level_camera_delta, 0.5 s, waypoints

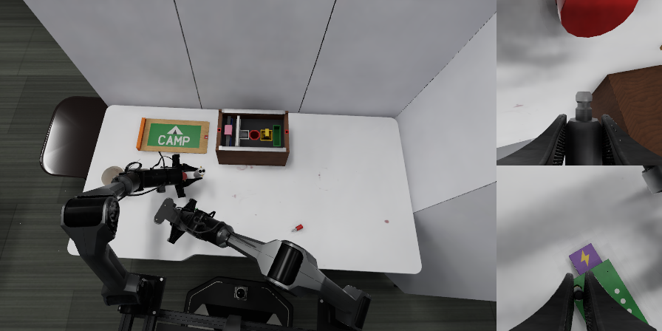R -239 926 186, -51 83 24, 42 0 91, 7. L -179 928 342, 74 60 30, -17 -27 95, 25. Camera 996, 0 93 38, 100 0 0

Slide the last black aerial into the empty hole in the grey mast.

R519421510499499503493 L503499496499501500476
